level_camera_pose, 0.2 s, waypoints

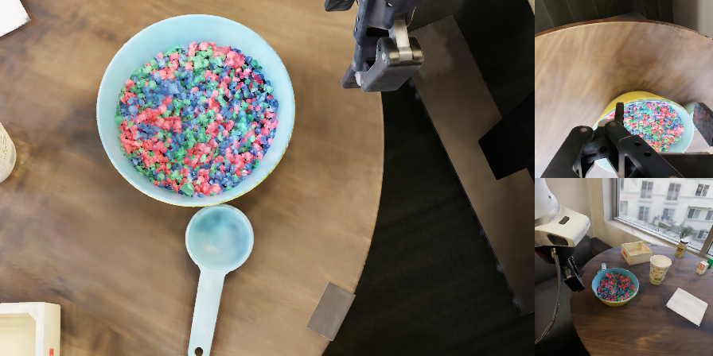R 63 666 239, -20 96 -17, 16 -14 -98, 66. Camera 816, 0 98 19, 100 0 0
R516667310480596483516486402066

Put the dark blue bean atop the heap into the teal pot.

R502670308488599489507490401029
